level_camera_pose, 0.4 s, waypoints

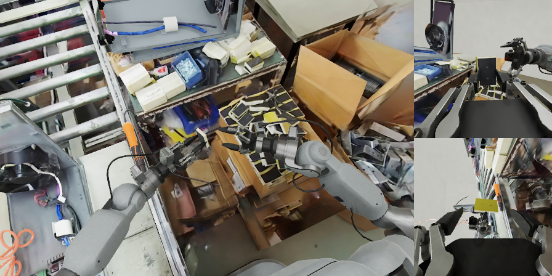R 42 807 397, -94 20 28, 18 98 -8, 100. L -22 820 392, 75 -2 66, 64 -21 -74, 35. Camera 1012, 0 90 44, 100 0 0
R511702349406520528518598492100 L494705348575498566564479426035

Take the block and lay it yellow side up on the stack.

L495704351576494564562481424025
